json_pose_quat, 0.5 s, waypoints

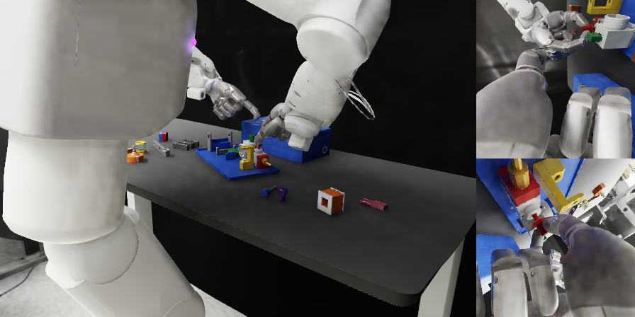R 394 -76 76, -18 62 -76, -94 -33 -4, 8, tips -36 -91 190, -35 -106 191, -19 -80 97, 0 -82 92, 20 -87 81. L 460 27 138, -55 -80 -24, 65 -22 -73, 69, tips -52 62 200, -51 143 200, -17 78 100, 1 80 93, 21 82 84. Camera -416 -699 347, 73 62 -30, 65 -76 0
{"right": {"position": [0.394, -0.076, 0.076], "rotation": [0.216, -0.769, 0.538, 0.269], "gripper": 0.008, "thumb": [-0.036, -0.091, 0.190], "index": [-0.035, -0.106, 0.191], "middle": [-0.019, -0.080, 0.097], "ring": [0.000, -0.082, 0.092], "little": [0.020, -0.087, 0.081]}, "left": {"position": [0.460, 0.027, 0.138], "rotation": [0.039, 0.484, 0.622, -0.615], "gripper": 0.069, "thumb": [-0.052, 0.062, 0.200], "index": [-0.051, 0.143, 0.200], "middle": [-0.017, 0.078, 0.100], "ring": [0.001, 0.080, 0.093], "little": [0.021, 0.082, 0.084]}}

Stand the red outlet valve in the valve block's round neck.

{"right": {"position": [0.394, -0.076, 0.071], "rotation": [0.215, -0.770, 0.538, 0.268], "gripper": 0.000, "index": [-0.035, -0.105, 0.191], "middle": [-0.019, -0.080, 0.096]}, "left": {"rotation": [0.039, 0.483, 0.622, -0.615], "gripper": 0.071, "thumb": [-0.052, 0.063, 0.200], "index": [-0.051, 0.142, 0.200]}}
